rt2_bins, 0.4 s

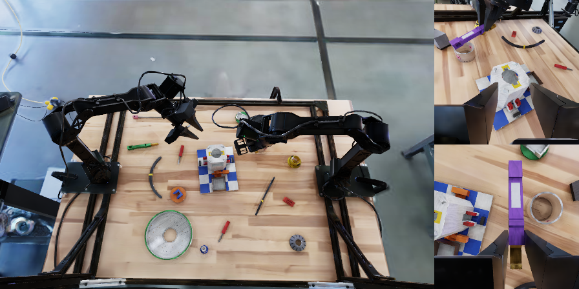R 100 -133 144, 28 16 -95, 36 -93 -5, 16. L 120 75 189, -38 -75 -54, -92 36 14, 35. Camera -314 6 1024, 42 0 -91, 1 -100 1

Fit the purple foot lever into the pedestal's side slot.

0 124 141 136 131 131 156 255 132 126 128 126 128 121 146
